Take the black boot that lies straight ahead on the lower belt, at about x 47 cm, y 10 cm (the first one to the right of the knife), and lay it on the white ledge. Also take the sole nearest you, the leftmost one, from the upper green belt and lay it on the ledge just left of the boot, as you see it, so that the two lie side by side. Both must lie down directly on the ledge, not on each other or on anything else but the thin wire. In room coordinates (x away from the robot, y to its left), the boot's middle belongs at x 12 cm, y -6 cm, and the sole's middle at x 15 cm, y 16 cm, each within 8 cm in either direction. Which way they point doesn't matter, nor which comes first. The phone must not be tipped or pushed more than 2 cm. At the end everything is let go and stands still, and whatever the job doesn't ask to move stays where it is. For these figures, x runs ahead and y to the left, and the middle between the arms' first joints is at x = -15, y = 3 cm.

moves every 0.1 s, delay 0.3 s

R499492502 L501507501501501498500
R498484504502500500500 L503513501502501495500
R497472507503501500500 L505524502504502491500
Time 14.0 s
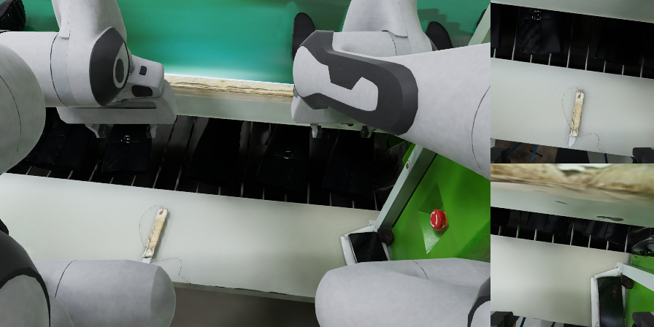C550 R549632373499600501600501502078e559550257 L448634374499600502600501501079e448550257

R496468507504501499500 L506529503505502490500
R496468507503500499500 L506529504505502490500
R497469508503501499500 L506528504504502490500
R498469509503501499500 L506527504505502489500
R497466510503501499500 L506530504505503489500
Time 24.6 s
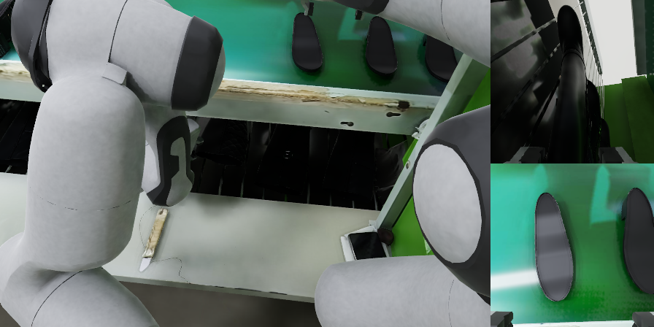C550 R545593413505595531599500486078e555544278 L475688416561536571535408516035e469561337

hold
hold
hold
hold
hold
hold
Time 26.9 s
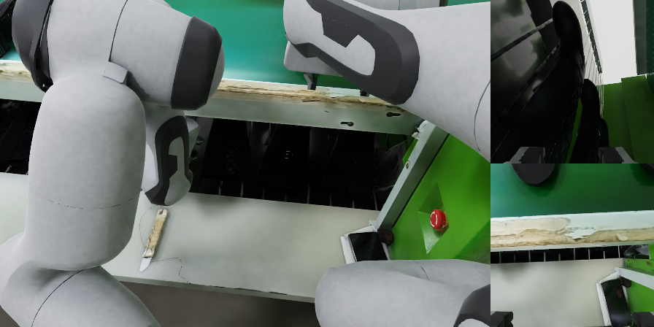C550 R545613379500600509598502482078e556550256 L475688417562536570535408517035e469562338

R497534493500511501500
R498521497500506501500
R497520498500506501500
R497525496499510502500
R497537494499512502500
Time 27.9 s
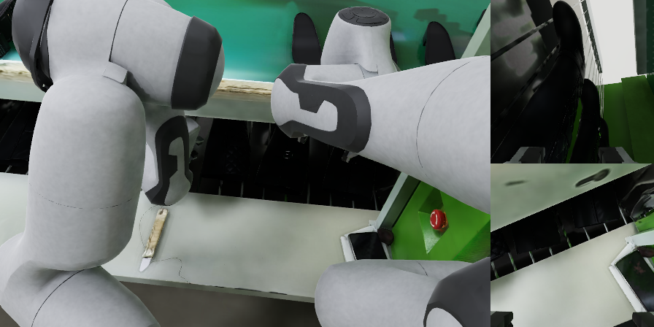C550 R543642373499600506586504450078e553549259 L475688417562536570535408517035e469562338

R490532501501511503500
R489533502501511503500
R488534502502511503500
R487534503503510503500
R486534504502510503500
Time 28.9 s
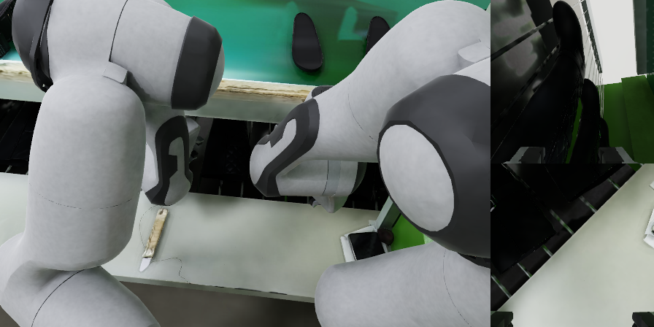C550 R534675373494599510561512422078e550543291 L475688417562536570535408517035e469562338

R485525521506506505500
R484522521506505504500
R485522522507504504500
R485520525508503504500
R484519527509503505500
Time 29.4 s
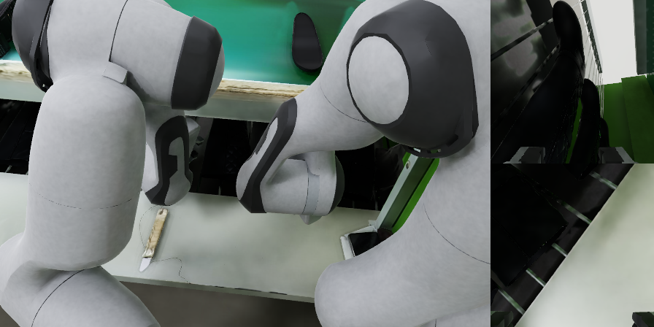C550 R527689379490598519548522415078e550548317 L475688417562536570535408517035e469562338

R486517526507502505500
R487513523506501504500
R490509520504501503500
R494506512
R495506510502500500500
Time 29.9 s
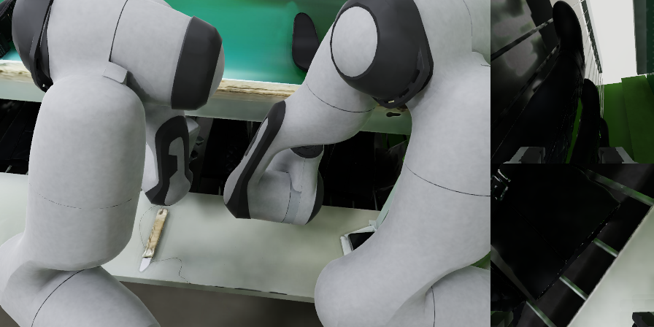C550 R519698391483593533541537417078e552560340 L475688417562536570535408517035e469562338

R495504510
R495505510501500500500
R497504509501500501500
R498503508
R498503504e496503503
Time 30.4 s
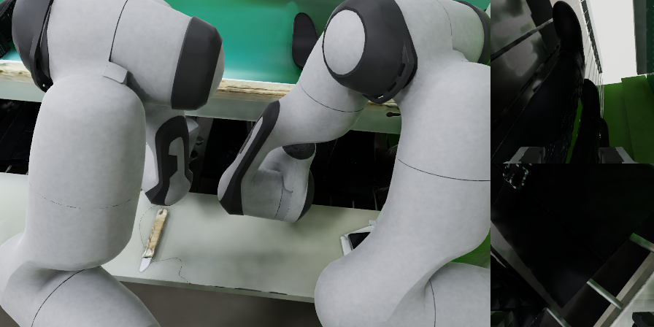C550 R515701397481591537540542418078e551565346 L475688417562536570535408517035e469562338

R498503505
R497502506501500500500
R497502507
R499503504
R500502501
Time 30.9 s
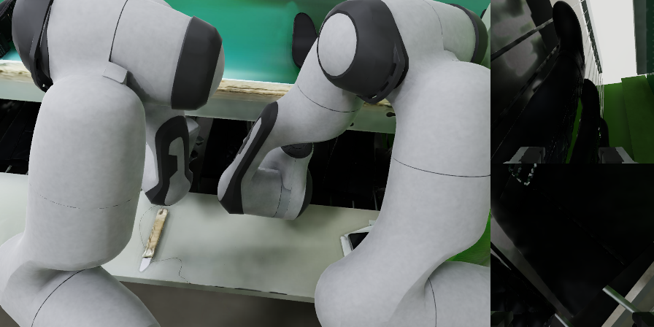C550 R514702400480590538540543419078e551567348 L475688417562536570535408517035e469562338

hold
hold
R503499495
R506497490499500499500
R512492479497500498500
R515488472495499497500
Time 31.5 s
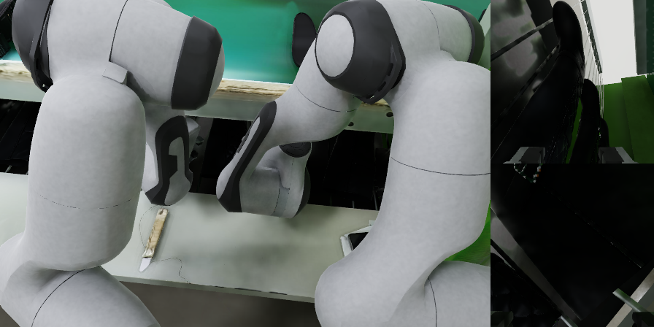C550 R514703401480590539539544419078e550567347 L475688417562536570535408517035e469562338

R511490479496499498500
R510488481495499497500
R512487478493499497500
R516482472492498495500
R519475467490496494500
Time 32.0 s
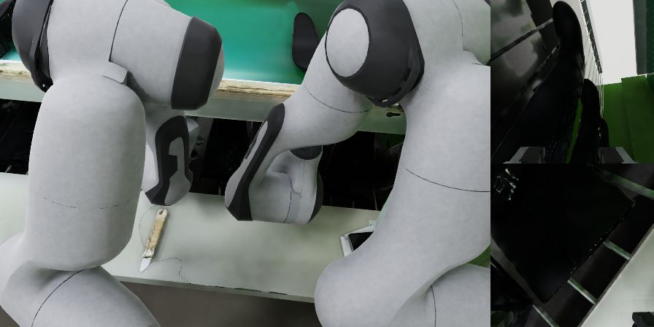C550 R519699391484593534542538417078e551560339 L475688417562536570535408517035e469562338

R522471464488495493500
R523459471490492493500
R521454479492488494500
R520451489494486495500
R520448495495484496500
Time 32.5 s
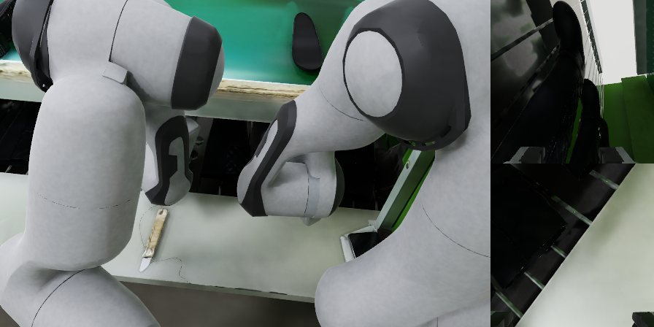C550 R529687376492598517552519416078e550547312 L475688417562536570535408517035e469562338

R518446496496483496500
R518447495496483496500
R514446500497483497500e499513454
R511446503498483498500e499512465
R506445506500483498500
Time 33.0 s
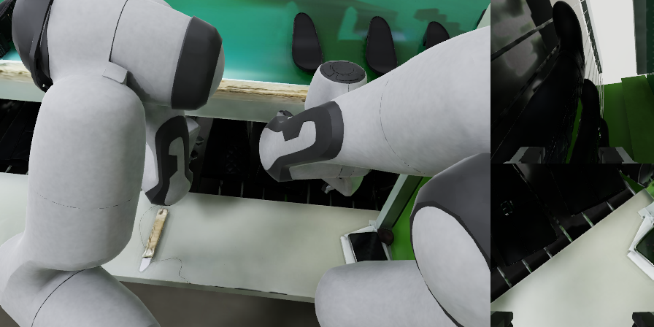C550 R539660372498600508575507434078e553545272 L475688417562536570535408517035e469562338

R505445507500483498500
R503445507500482498500
R503445508500482499500
R504447510501484499500
R504449511501485498500
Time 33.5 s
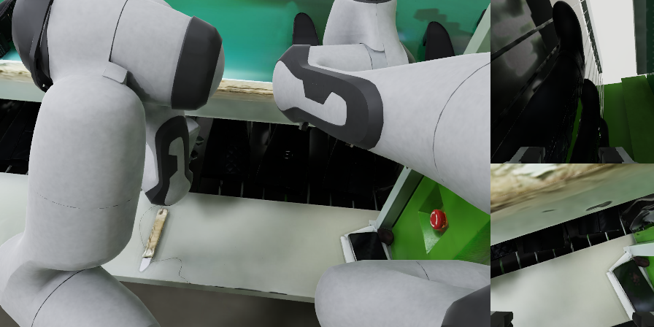C550 R543631375500600508592503462078e555550255 L475688417562536570535408517035e469562338

R503458523503489498500
R502467534505493498500
R502481539505497498500
R502487536505500498500
R501489533506501499500
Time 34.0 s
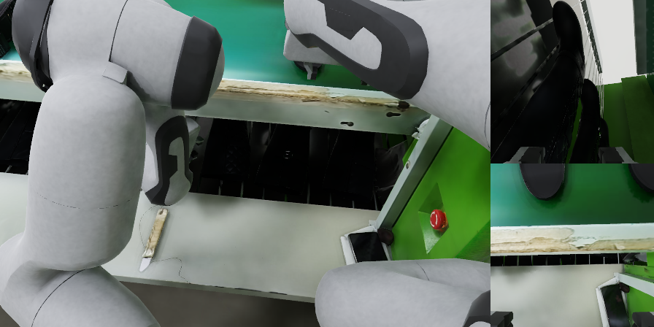C550 R544605384501599513599501487078e557550257 L475688417562536570535408517035e469562338

R500493522504501499500
R501494519503501499500
R501493520503501499500
R501492522504501499500
R501495518
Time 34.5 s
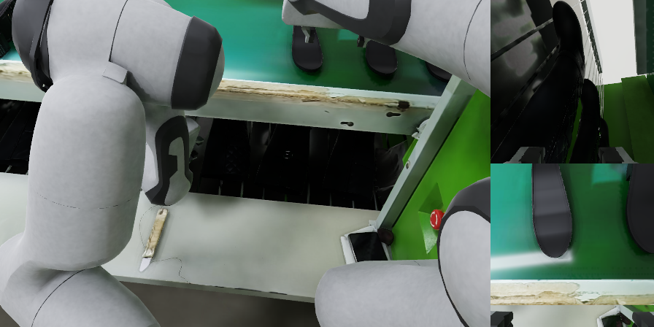C550 R544599400502597523599500488078e557546269 L475688417562536570535408517035e469562338

R501496513502501499500
R501496509
R501498508502500499500
R500498507
R500498507
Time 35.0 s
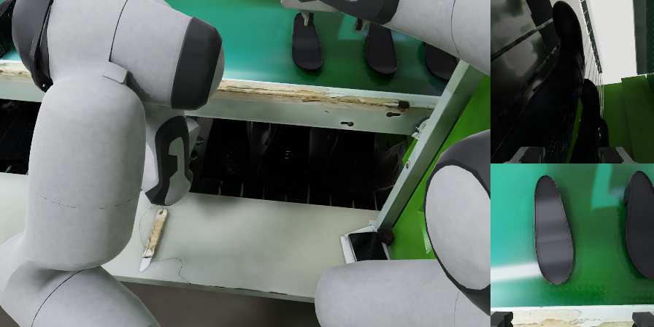C550 R544596409504596527599500487078e556544275 L475688417562536570535408517035e469562338

R501497508501501500500
R501497508
R500498506
R500500503
hold
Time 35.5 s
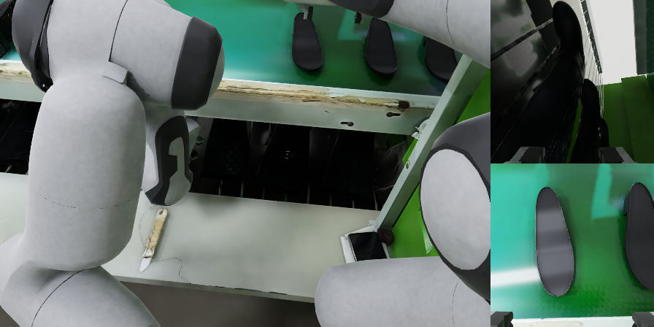C550 R544594412504595530599500486078e556544277 L475688417562536570535408517035e469562338

hold
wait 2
Le514504497
Le529508495
L502501500e538513494
L501502501e538515493
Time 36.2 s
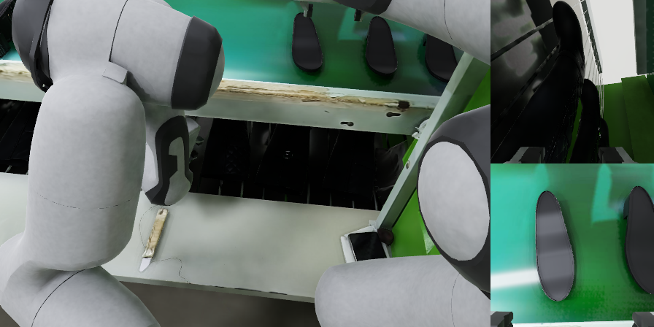C550 R544594413504595530599500486078e556544278 L474688417561536570535408517035e472562337

L497498502e536515491
L496496502e539517488
L500497501e543521486
L502496502e543523485
L500495503
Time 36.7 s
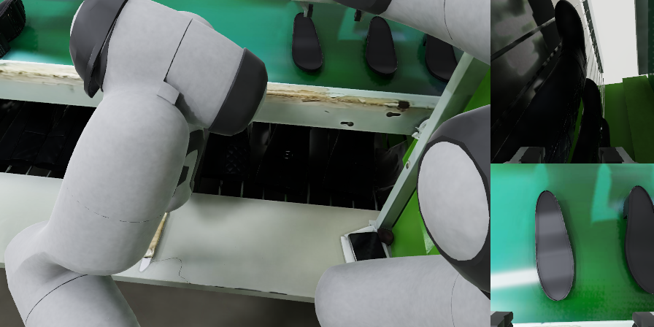C550 R544594413504595530599500486078e556544278 L475689416561536570534408517035e483567336

L500495502
L499496502
L501497500
hold
hold
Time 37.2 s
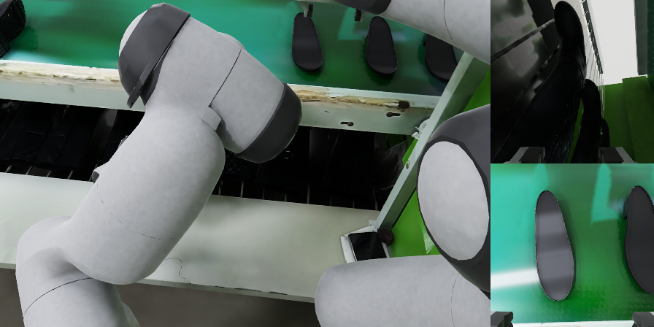C550 R544594413504595530599500486078e556544278 L474688417561536571534408517035e494572333

hold
hold
hold
hold
hold
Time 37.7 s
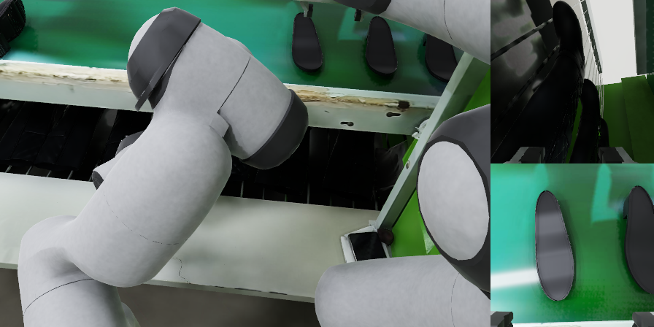C550 R544594413504595530599500486078e556544278 L475688417561536570535408517035e496573332

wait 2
L501502497497499501518
L502504494494498502518
L504506487489497504526
L506506483485497505515
L506507482483497507519
L506507484483496507509
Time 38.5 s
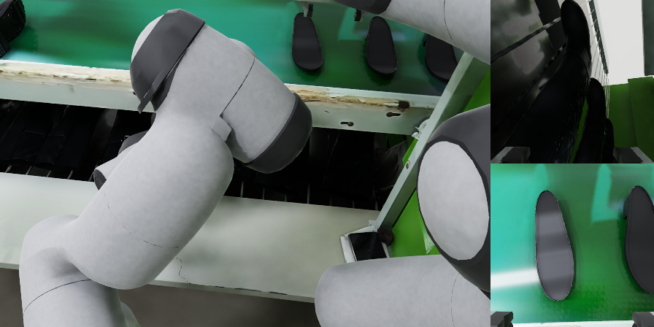C550 R544594413504595530599500486078e556544278 L475690415559542569536410524056e497572330

L505512492484496509507
L506514498486498510500
L504510503492499506500
L503508503494499505500
L501508502494499505500
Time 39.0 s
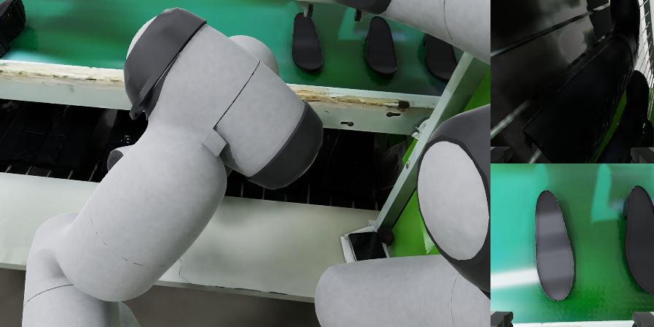C550 R544594413504595530599500486078e556544278 L478695408548567556544426551076e498568322

L503509504494500505500
L503508504495500504500
L500507502495499504500
L502506503495499504500
L503507504496500504500
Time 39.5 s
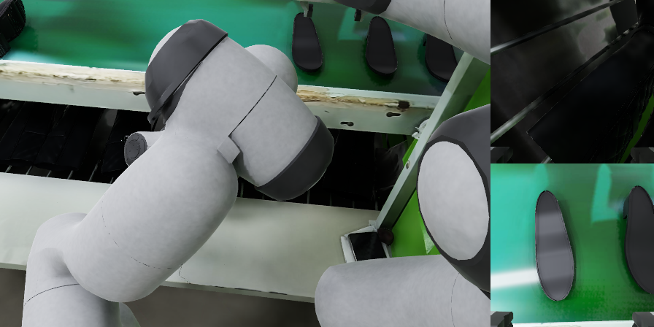C550 R544594413504595530599500486078e556544278 L480699409541577549549436560076e502572322

L501506503496500504500
L500503502
hold
hold
hold
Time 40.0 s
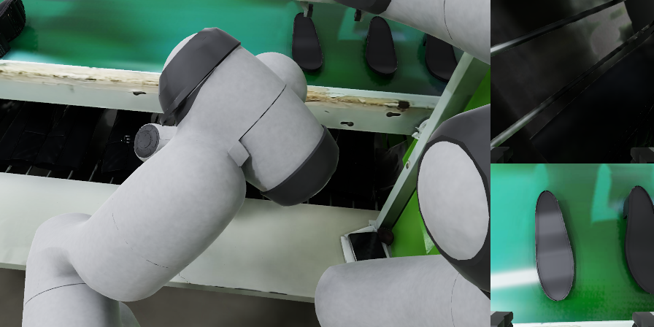C550 R544594413504595530599500486078e556544278 L480702410535583543552444565076e504575323

L502502501
L504504502
L503503502
L502504503
L503505503499501501500
L503505502
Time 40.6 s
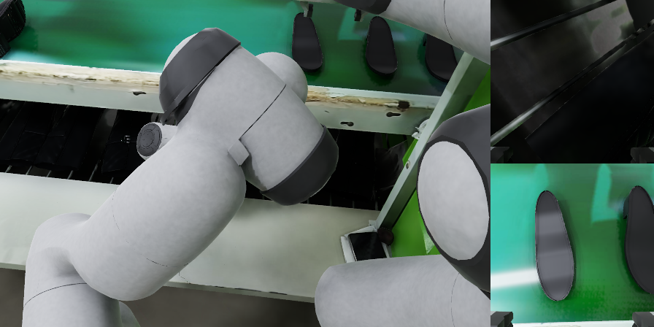C550 R544594413504595530599500486078e556544278 L481703411535583543552445565076e504575323

L500504501
L499502501
L500502501
L501503501
L500503500
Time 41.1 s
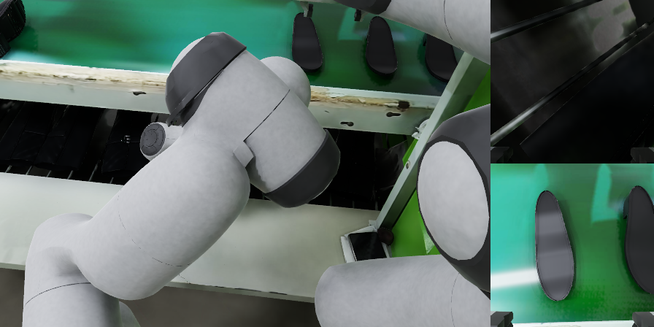C550 R544594413504595530599500486078e556544278 L482705411535584542553446565076e505577324

L500503501
L500500500
hold
L500499500
L500498499
hold
L502498501
L503499504
L505498506
L505498507501499500500
L504495506505499498500
L504491506508500496500
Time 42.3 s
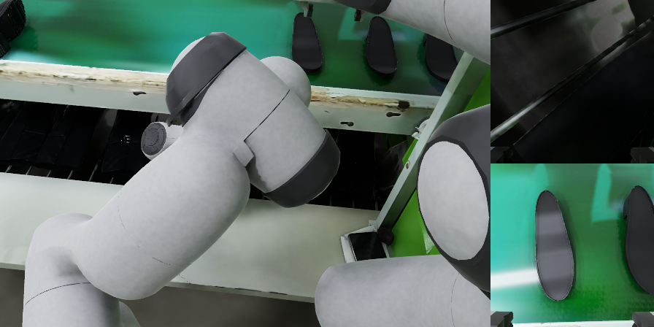C550 R544594413504595530599500486078e556544278 L483704412535584542553445565076e505577324

L503487504510501494496
L502485503511500494500
L500485501511500493491
L500487500511501493500
L499487500511501492491
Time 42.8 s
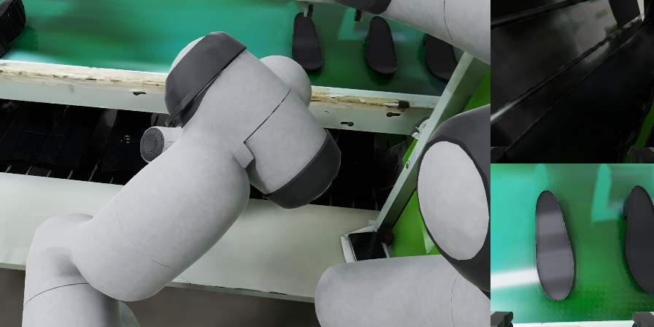C550 R544594413504595530599500486078e556544278 L485701415539577551549436559073e505576323

L498487500512500492495
L499487499511501492477
L498487499511501492484
L498488501510500492486
L498489503509500493500
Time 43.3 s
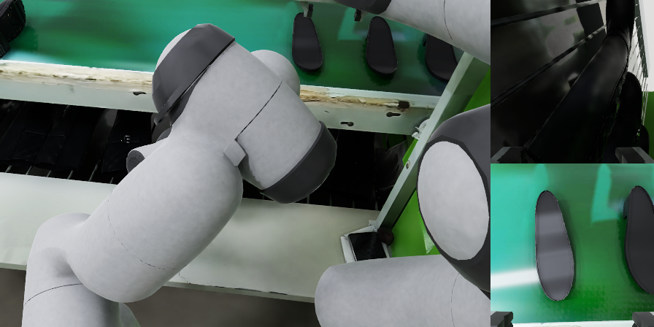C550 R544594413504595530599500486078e556544278 L485695414549559564540420544053e503573322

L500494503506501496500e488494509
L501495504504500497500e487493509
L501496504
L501497503
L502500501
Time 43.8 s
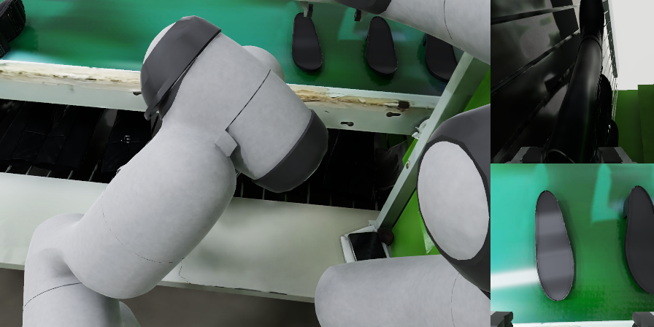C550 R544594413504595530599500486078e556544278 L484691415555544571532410531033e500571324

hold
hold
L501500501500500500495
L501500501500500500495
L500500501500500500493
L500500501500500500493
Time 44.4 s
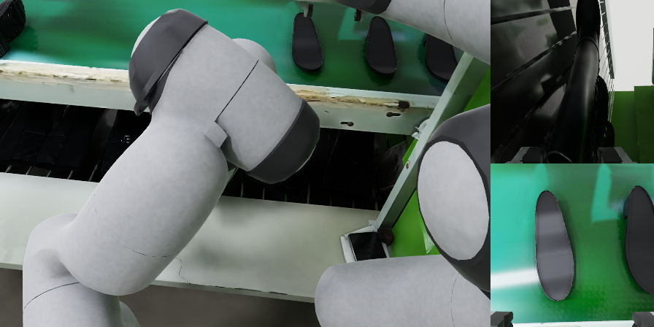C550 R544594413504595530599500486078e556544278 L484690415555543571530410530033e497570326

L500500500500500500493
L500499500500500500493
L500500500500500500495
L500500500500500500495
L500500500500500500506
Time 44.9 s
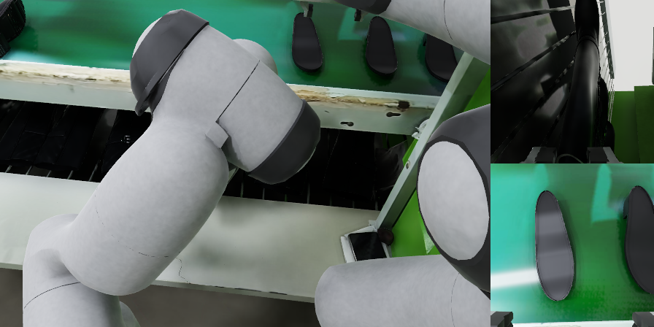C550 R544594413504595530599500486078e556544278 L484690416555543571531410530019e498570326

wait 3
L500500497
L499500495
L498499488
L498499483e487487498
L497499478e483484497
L497499477
L496500475500499500500
L498499473
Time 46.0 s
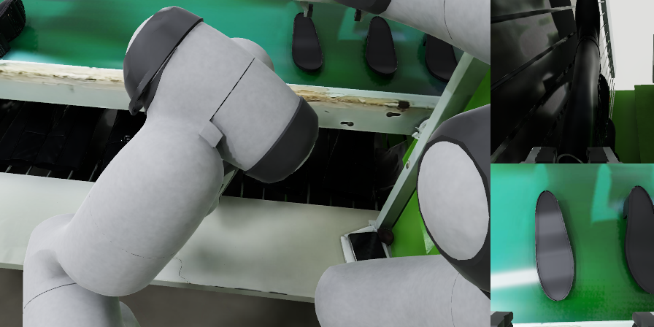C550 R544594413504595530599500486078e556544278 L484690411555543572531410531019e496568324

L498498473e482484494
L497498476e480485497
L496498484
L498500487
L500500487
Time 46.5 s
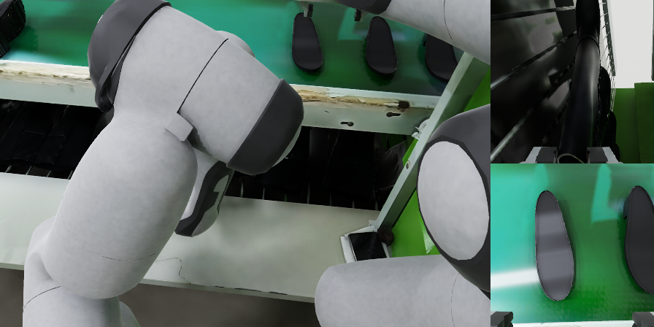C550 R544594413504595530599500486078e556544278 L483690399554543572530410531019e490562321

L499500487500499500500e486491499
L499499489e483491500
L499499491
L499499494
L500500493
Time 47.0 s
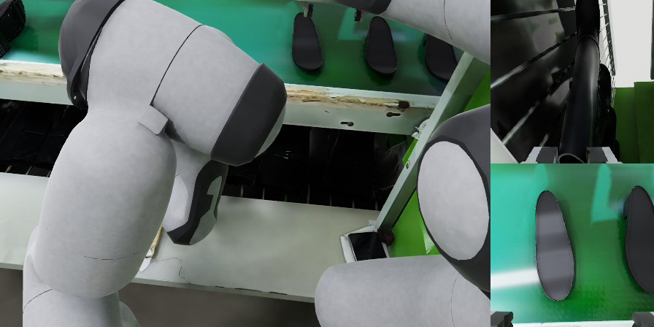C550 R544594413504595530599500486078e556544278 L482690393553543573530410531018e485558320

L500499492
L499499490e487494501
L500499493e488495502
L500499497
hold
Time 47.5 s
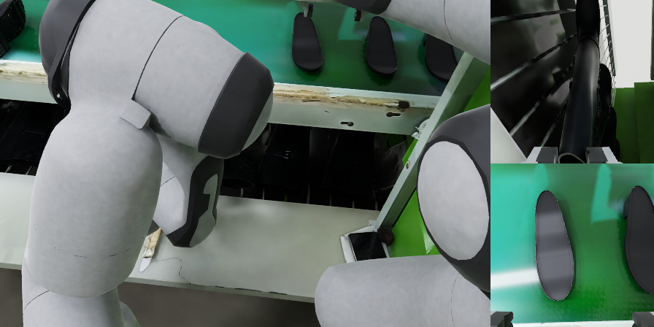C550 R544594413504595530599500486078e556544278 L482690391553543573530410532018e482557320

hold
hold
L500499496
L499497493498501500500
L496494485
L493491480497501500500
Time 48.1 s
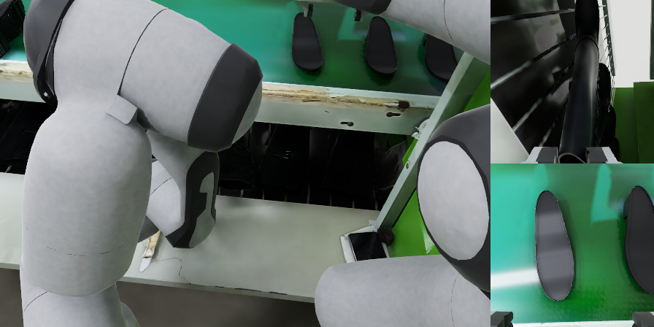C550 R544594413504595530599500486078e556544278 L482689389553543573530410531018e478555320

L489492474497502500500e461483490
L486494474498503500500
L484497474499503501500
L485500473499504502500
L492500484
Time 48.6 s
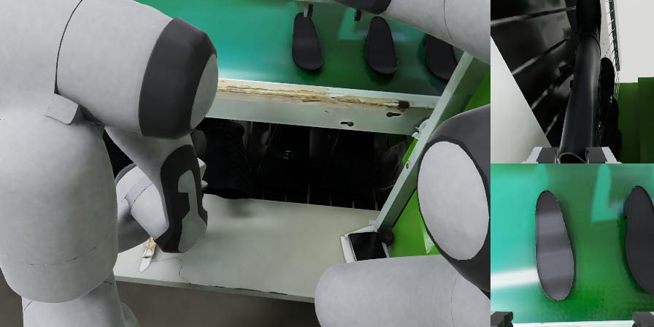C550 R544594413504595530599500486078e556544278 L478686379556547569531412535018e466549316

L493502488498502503495
L493506486495503507495
L494505484495503506495
L500500500500500500500
L500500500500500500500
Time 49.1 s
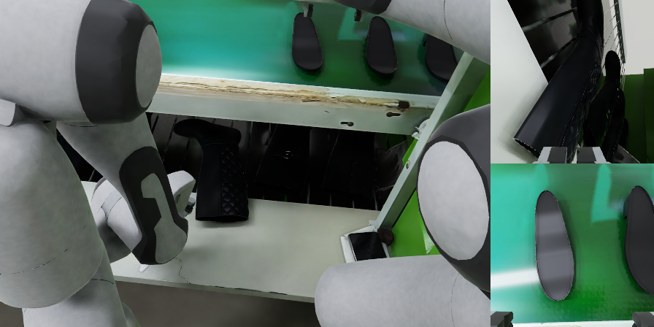C550 R544594413504595530599500486078e556544278 L474688370556552564538415536003e456547313

L500502499
L499500498
hold
hold
hold
